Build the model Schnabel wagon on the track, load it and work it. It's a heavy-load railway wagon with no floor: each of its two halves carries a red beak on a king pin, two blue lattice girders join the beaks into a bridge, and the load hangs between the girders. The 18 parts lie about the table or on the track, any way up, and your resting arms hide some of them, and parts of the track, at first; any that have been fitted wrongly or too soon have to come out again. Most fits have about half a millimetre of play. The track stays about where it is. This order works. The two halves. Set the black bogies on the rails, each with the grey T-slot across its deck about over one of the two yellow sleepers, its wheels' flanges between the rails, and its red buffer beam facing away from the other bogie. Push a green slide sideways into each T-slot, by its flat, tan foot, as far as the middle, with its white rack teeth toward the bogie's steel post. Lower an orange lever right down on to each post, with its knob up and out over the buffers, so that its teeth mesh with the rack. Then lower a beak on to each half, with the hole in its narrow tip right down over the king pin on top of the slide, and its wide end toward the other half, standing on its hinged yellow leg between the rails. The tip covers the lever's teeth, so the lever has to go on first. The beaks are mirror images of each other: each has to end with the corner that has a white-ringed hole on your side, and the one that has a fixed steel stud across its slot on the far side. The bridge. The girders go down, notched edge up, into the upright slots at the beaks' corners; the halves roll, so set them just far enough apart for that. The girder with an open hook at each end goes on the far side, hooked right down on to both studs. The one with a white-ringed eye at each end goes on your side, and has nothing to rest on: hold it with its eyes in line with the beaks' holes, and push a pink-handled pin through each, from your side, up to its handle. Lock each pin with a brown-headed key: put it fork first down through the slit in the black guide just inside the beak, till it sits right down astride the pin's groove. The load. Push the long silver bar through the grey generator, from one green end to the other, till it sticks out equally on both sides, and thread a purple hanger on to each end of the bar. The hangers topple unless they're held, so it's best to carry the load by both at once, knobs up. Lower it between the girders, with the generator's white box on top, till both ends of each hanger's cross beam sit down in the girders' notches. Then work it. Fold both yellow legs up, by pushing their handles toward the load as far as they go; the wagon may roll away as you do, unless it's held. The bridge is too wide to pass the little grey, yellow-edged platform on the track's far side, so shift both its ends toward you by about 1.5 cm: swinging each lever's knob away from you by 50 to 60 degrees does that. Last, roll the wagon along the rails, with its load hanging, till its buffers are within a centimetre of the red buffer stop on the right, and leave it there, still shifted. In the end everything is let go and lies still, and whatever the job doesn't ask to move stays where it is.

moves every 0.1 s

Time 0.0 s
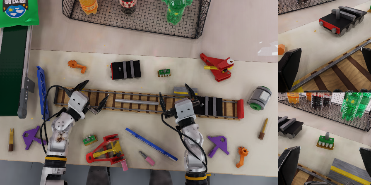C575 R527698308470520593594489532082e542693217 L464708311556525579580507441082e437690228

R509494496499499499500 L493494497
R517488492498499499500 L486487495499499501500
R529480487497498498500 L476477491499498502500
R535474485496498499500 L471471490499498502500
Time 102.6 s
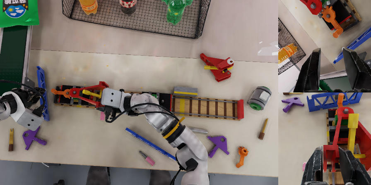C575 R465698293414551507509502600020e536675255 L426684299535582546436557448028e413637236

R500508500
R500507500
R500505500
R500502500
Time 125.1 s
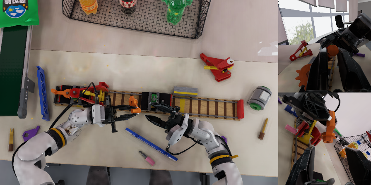C575 R506687288408496538529430565042e560678231 L499680285597478510513512401012e429669252

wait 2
R510498506498505500500 L501488502
R519495513495511501500 L501477503499499500490
R534491519492517503500 L505463509496497500490
R542487522490521504500 L509455513493495500490
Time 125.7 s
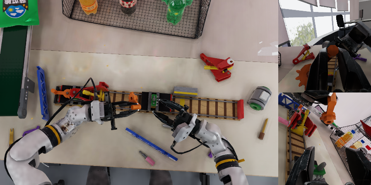C575 R514686292414500551539434565042e564675227 L500671287597479512514511402012e427663253

R555484519486524505500 L517449525487490500490
R563481515483526506500 L522449534482487500490
R559478506483523508500 L531458542476484503490
R552477499484519508500 L534466548472481506490
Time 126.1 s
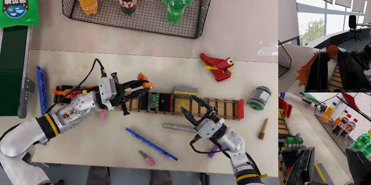C575 R536682294432510572560450563042e571663218 L509653300594486530530493405012e429651259

R540477492486513507500 L538483542469480512490
R530477489487510506500 L537497536468480516490e538479522
R518479489490506505500 L534515521471483523490e541484519
R511481491494503504500 L530522511474485527490
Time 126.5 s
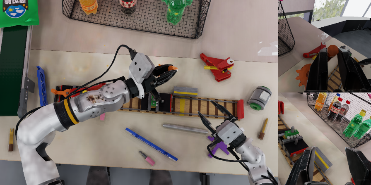C575 R547677289440520577569465563042e574648213 L524653308585521548552472419012e443644266

R504485497499501503500e499485498 L522533496481489532490
R502491501 L517543485485493534490
R500494502 L506552481493497533490
L502558480497500531490
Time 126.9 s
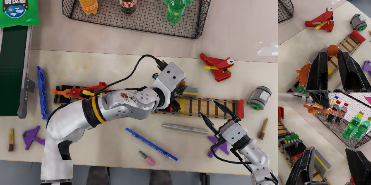C575 R547674288440519578570467563042e574645213 L532670302566559546566485426012e458645268

L498559486501501523490e520526498
L497559492501501516490e514535496
L497545499503500509490
L497531505504499505490
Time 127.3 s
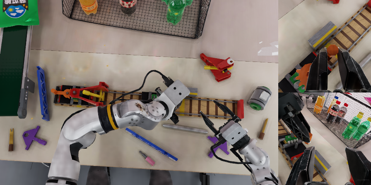C575 R547674288440519578570466563042e574644212 L531690297555570545566496425012e463655267

L499524504503500503490
L500520502
L501510502e502511497
L501504501e502508498
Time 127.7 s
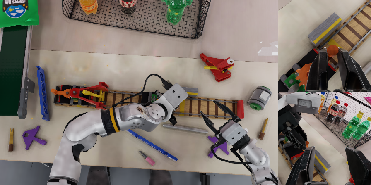C575 R547674288440519578570466563042e574644212 L531696297554571546566498425012e463659266

L500499502
L500497503
L500498501
L501499501
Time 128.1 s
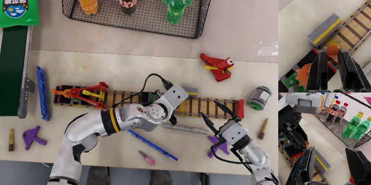C575 R548674288440519578570466563042e574644212 L531696298554571546566499425012e464659266

hold
hold
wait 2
L500500501
L500501501502499500490
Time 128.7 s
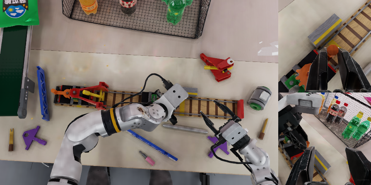C575 R548674288440519578570466563042e574644212 L531696298554571546566499425012e464659266

hold
hold
L500502499
L500503499
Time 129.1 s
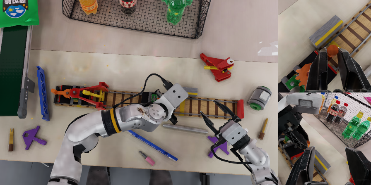C575 R548674288440519578570466563042e574644212 L531696299553570548567500425012e464660266

L500502499
hold
L500502499
L500504499
L500505500
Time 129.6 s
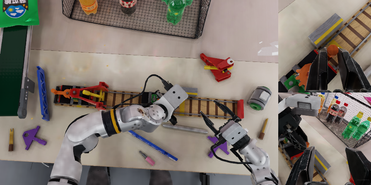C575 R548674288440519578570466563042e574644212 L531697298553570548567500425012e464660266

L500505500500501500490
L500505500
L499506501
L499508501
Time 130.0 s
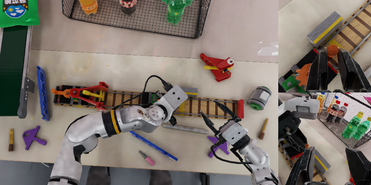C575 R548674288440519578570466563042e574644212 L531699298554570547566500425012e464661265

L499509501
L500508501
L499508501
L499508501
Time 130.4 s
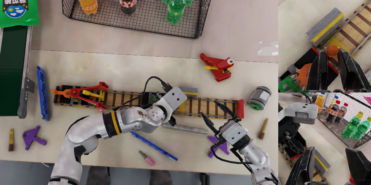C575 R548674288440519578570466563042e574644212 L531701298554570547566500425012e464662265

L500508501
L499505501
L499503501
L498503501
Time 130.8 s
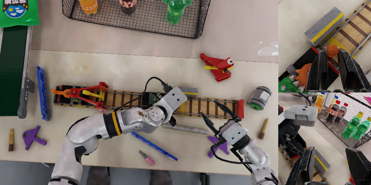C575 R548674288440519578570466563042e574644212 L531702298554569547566500425012e464663265

L498503501
L498503501
L498503501
L497503501
L497503501
L497503500499499502514
L497503500499499502512
L498502500499499501509
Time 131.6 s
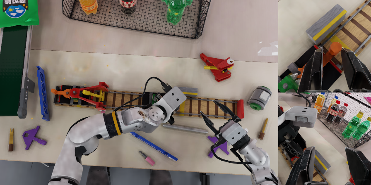C575 R548674288440519578570466563042e574644212 L530703298553570548566501425023e464663265

hold
hold
hold
L496492495
L492484491
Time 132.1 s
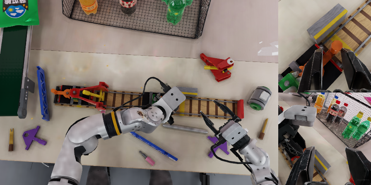C575 R548674288440519578570466563042e574644212 L529702298552570548567501426023e463663265

L490479487
L490477486
L495485490
L500492493
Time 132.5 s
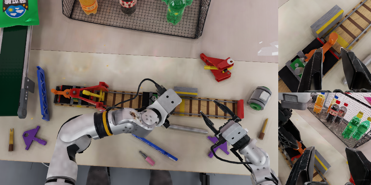C575 R548674288440519578570466563042e574644212 L526696295553570548567501425023e459662266

L500497498
L501498499
hold
hold
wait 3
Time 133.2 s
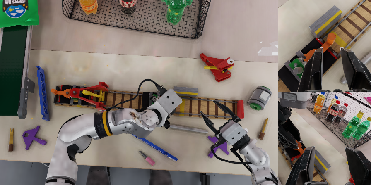C575 R548674288440519578570466563042e574645213 L526696294553570547566500425023e458662265

R502510501499500495494 L494496502500497496513
R503520501499500489494 L488492504499493491513
R507533502498501481500 L480486506499487485507
R510542502497502476500 L477481506499484480500
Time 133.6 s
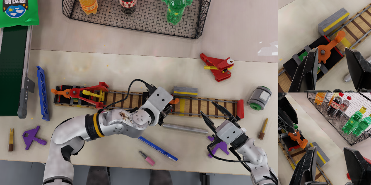C575 R548679289442525578566459563036e574646213 L522695296554567551572494431035e453665264

R515547505499503470500 L472475507500480475500e469528479
R519548507500504466500 L469472509500478472500e471530474
R523544512502505464500 L466470511501476471500
R525539515504506464500 L463468516502475471500
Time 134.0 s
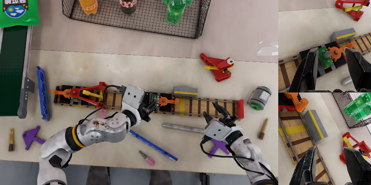C575 R555695293462546581547434559036e574651215 L508688299556550565583464457035e441676254

R524527523508506465500 L463471513502476471500
R523520528509506464500 L462472513502475471500
R520508535512506465500 L462474512501475471500
R518500539514506466500 L462476511501475472500
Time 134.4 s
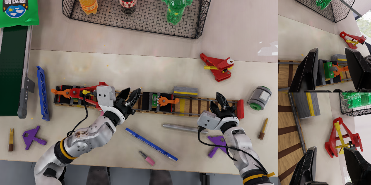C575 R562700304488545588519414547036e573658220 L495681304548534581574435483035e437683244

R514493540514505469500 L461479511501475472500
R510489539513504472500 L460481510501475472500
R506486534512503477500 L460483510500475472500
R504486529511502481500 L460483510500475472500
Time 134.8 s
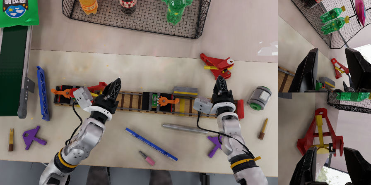C575 R565697316502534594496406535036e570664228 L483676308532523592553415503035e438688237

R501487522509501486500 L460487509500476473500
R499489517507500490500 L459490508499476473500
R499493510504500494500 L459491508499475473500e526509496
R498494506502499497500 L460493507499475473500e528506501
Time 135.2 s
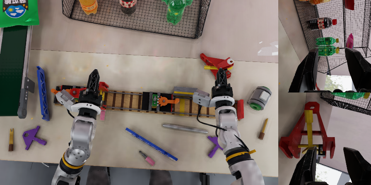C575 R566694322508527596484405528036e568666233 L467671312507518598513402517035e446691235

R497495504 L463496507498478476500
R496495503 L468497506498480480500
R496495503 L476498505498484484500
R496494503 L481500503499487486500
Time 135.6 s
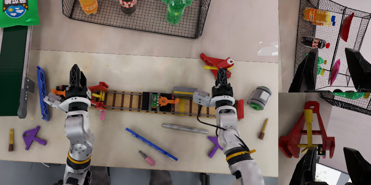C575 R566694322508527596483405528036e568666233 L456669315489521597484403519035e454692237

R496495503 L487500502499491491500
R497498501 L492501501499494493500
R498499501 L499500501500498498500
L504500500
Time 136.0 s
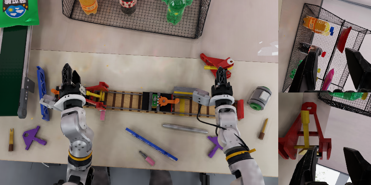C575 R565693322507526596483405527036e568665233 L450670316481524595472406518035e456691239

L507499500
L508498500
L508498500
L508499500
L507499500
L504499500
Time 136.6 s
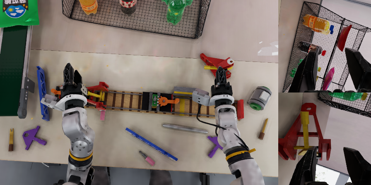C575 R565693323507526596483405527036e568665233 L451669316482523596473405518035e456691239

hold
hold
hold
hold
R501505508501501500500
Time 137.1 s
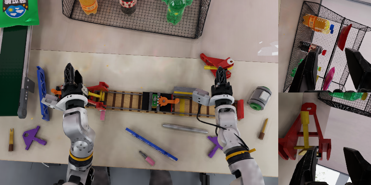C575 R565693323507526596483405527036e567666234 L451669316482523596473405518035e456691239

R502511516
R504509513
R505507507
R503504505
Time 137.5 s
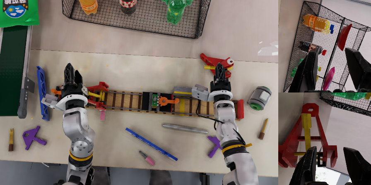C575 R566696327508525596483405526036e564668238 L451669316482523596473405518035e456691239

R501502508
R501503508
R501502505
R501501502
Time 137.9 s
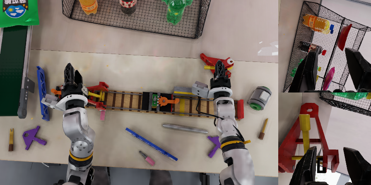C575 R566697329508525596483405527036e563668240 L451669316482523596473405518035e456691239

R500500500501500499464
R499499500501500500464
R499499500501500500479
R500499500500500500481
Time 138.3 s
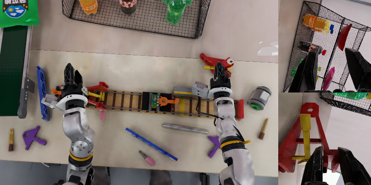C575 R566697329508525596483405526020e563668240 L451669316482523596473405518035e456691239

R500499500500500500481
R500499500500500500481
R500487500
R500474500
R501477500
R499487501
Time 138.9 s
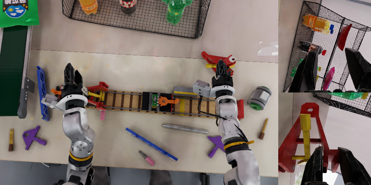C575 R566691329508526596481406527020e565666239 L451669316482523596473405518035e456691239

R500495501
R502496501
R502495501
R503496501
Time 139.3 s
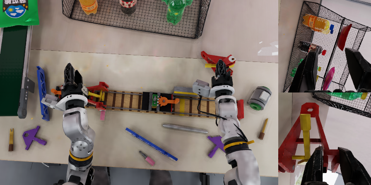C575 R565691329508526596482405527020e565665239 L451669316482523596473405518035e456691239

R502497501
R501497501
R501498501
hold
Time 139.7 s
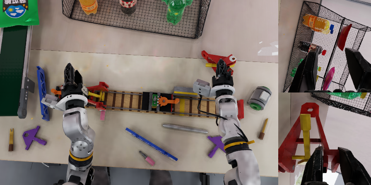C575 R566690329508525596482405526020e565665239 L451669316482523596473405518035e456691239

hold
hold
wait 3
R490494500
R480489500
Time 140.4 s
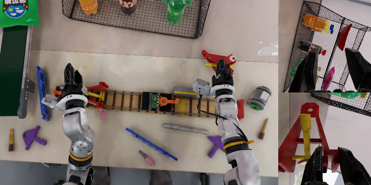C575 R565690330509526596483405527020e565665239 L451669316482523596473405518035e456691239

R464482500
R455477500
R442478500
R434481499501500499490
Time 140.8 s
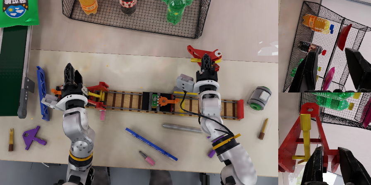C575 R548682331508526596484405527020e562666243 L451669316482523596473405518035e456691239

R430489499
R430495498
R432505498501502497490
R433511499501502497490
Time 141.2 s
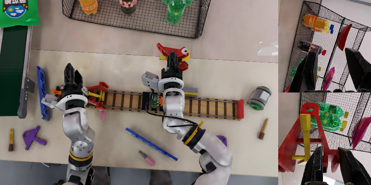C575 R522682331508527596486405528020e548670253 L451669316482523596473405518035e456691239

R444517500501503497490
R454519500502503496490
R461518500502501496490
R465515500503499497490
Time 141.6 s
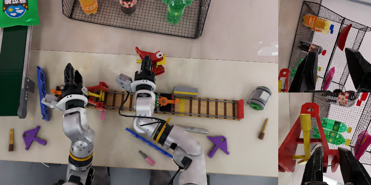C575 R506689332511528595486406530020e532674257 L451669316482523596473405518035e456691239

R477509501503500497490
R480507500502499498490
R487506500
R490507499502498499490
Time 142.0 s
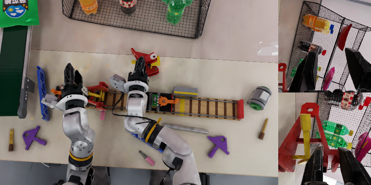C575 R502693332513528595485406529020e526675256 L451669316482523596473405518035e456691239

R491507499502497499490
R491510498501497499490
R490507497501497499490
R491505497
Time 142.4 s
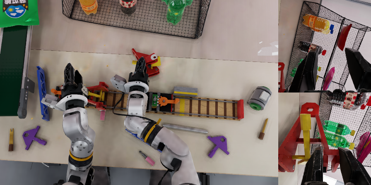C575 R502695333514526595485405528020e524676256 L451669316482523596473405518035e456691239

R490503497501497499490
R490503497501497499490
R489502497501496499490
R490501497501497499490
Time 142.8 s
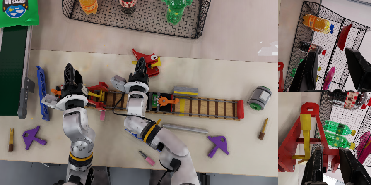C575 R502696333514526595485405528020e524676255 L451669316482523596473405518035e456691239

R488501496501496499490
R491500496501497499490
R490500496501497499490
R490499497501497499490
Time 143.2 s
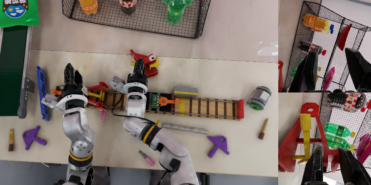C575 R501697332512526596484405528020e524677255 L451669316482523596473405518035e456691239

R494499498
R497499499
hold
R500500500500500500517
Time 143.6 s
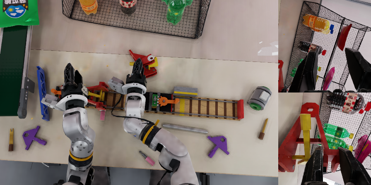C575 R500696332512525596483405527021e523677255 L451669316482523596473405518035e456691239

R500500500500500500517
R500500500500500500514
hold
hold
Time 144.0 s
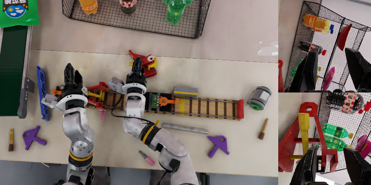C575 R500696332512525596483405527036e524677255 L451669316482523596473405518035e456691239

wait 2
R500498493
R499496488
R498495485
R500497490
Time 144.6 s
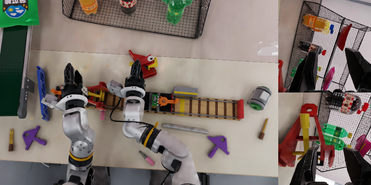C575 R499695328511525596483405527036e525677255 L451669316482523596473405518035e456691239

R500497492
R501498493
R501497492
R501497492
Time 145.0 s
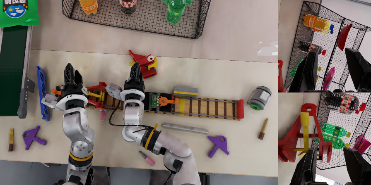C575 R498694326511525596483405527036e526677254 L451669316482523596473405518035e456691239

R501497492
R501497493
R501498496
R502499498
